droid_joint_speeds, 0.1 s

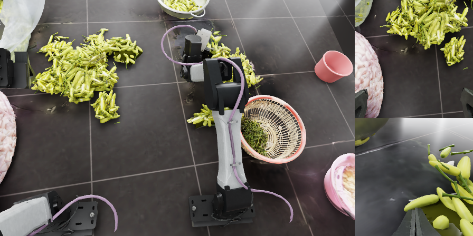R joints 6 152 96 33 29 12, 647 -237 12, 85 -38 -36, -41 -91 0, 0. L joints 14 75 89 -79 6 11, 274 281 305, 44 1 -90, 3 -100 0, 90. Camera -4 -5 719, 40 -14 -91, -6 -99 13

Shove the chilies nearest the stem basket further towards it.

[0.12, 0.02, 0.16, -0.21, 0.16, 0.08, 1.00, 0.00, 0.00, 0.00, 0.00, 0.00, 0.00, 0.00]
